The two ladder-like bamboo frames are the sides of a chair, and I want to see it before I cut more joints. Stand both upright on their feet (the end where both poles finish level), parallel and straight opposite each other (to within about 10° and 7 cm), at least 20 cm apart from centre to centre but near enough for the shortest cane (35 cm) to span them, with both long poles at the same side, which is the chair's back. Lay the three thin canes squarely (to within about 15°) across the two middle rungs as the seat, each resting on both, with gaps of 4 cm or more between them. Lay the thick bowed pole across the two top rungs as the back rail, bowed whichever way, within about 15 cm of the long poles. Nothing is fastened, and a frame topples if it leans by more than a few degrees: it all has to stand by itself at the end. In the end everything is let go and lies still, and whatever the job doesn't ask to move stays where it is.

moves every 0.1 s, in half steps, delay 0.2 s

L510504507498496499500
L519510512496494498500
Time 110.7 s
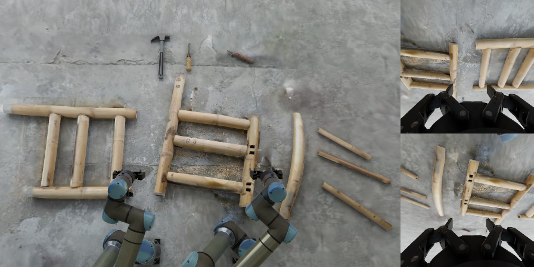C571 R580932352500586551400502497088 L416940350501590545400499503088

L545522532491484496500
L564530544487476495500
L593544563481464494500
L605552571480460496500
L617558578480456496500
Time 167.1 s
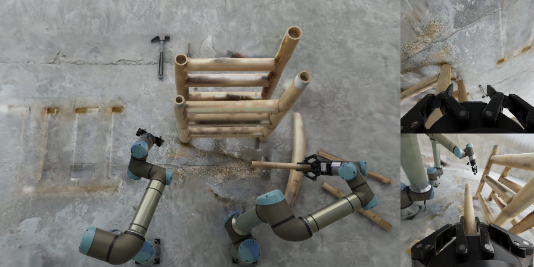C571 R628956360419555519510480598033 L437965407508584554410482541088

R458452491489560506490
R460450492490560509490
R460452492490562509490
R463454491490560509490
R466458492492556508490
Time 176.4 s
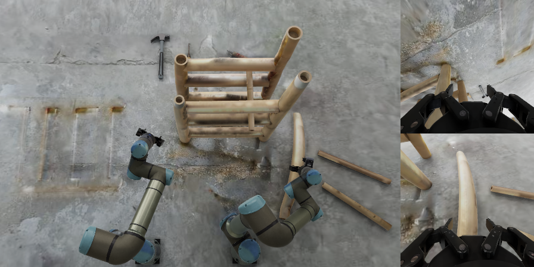C571 R650999372507593536598500480088 L437965407508584554410482541088

R506578531
R504562526
R502536516
R502522510
R501506503
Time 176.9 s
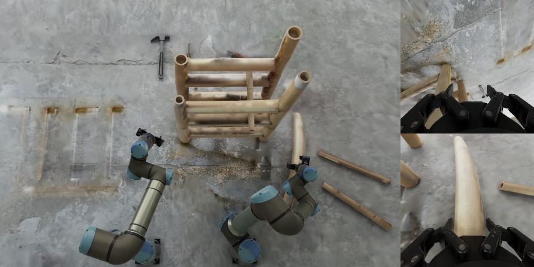C571 R652999379507593536598500480088 L437965407508584554410482541088

hold
hold
hold
R501498503500500500460
R501498503500500500460
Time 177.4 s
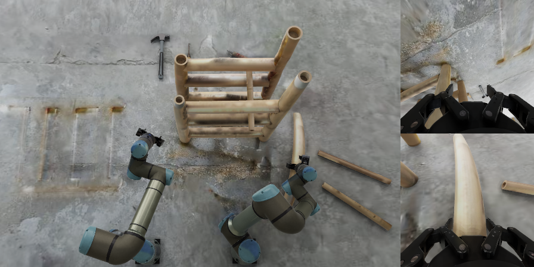C571 R652999379507593536598500480088 L437965407508584554410482541088

R500498500500500500460
R496496498501500498460
R500498500501500498460
R497496501503500499460
R499494502
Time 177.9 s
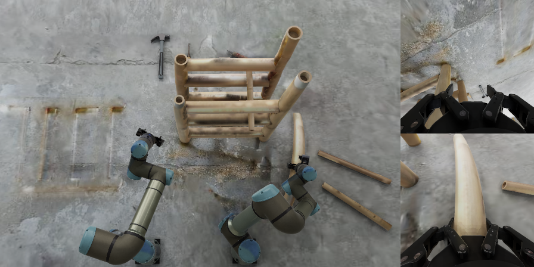C571 R651999379507593536598500480078 L437965407508584554410482541088

R501492503
R502478501
R502464501
R503440499
R503428497498500499490
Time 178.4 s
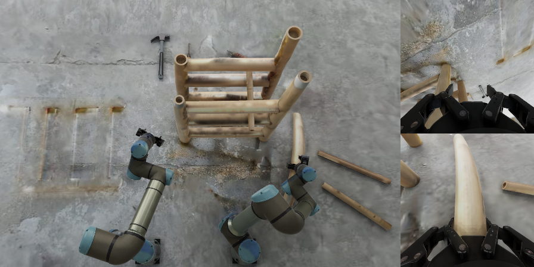C571 R651999379507593536598501480078 L437965407508584554410482541088

R503408484496498498490
R504398471493498497490
R501388452492496494490
R501386442490496493490
R496384429488494493490
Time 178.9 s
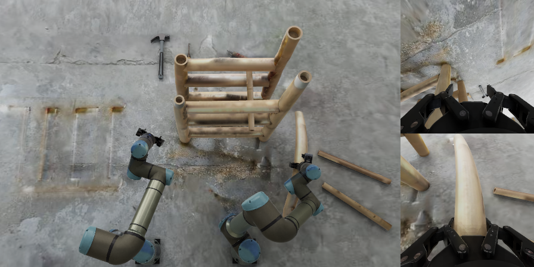C571 R651999375507594533598499481078 L437965407508584554410482541088

R495382424486496492490
R491382420484494491490
R490382422484494491490
R485382422486494492490
R482382425486494492490
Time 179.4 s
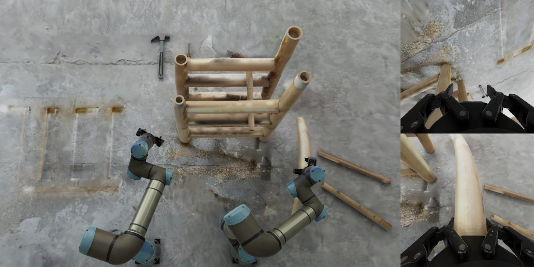C571 R649990358511597522599492485078 L437965407508584554410482541088

R479382426486494492490
R477382427486494492490
R474382428489494491490
R471382431489492491490
R467380434489490491490
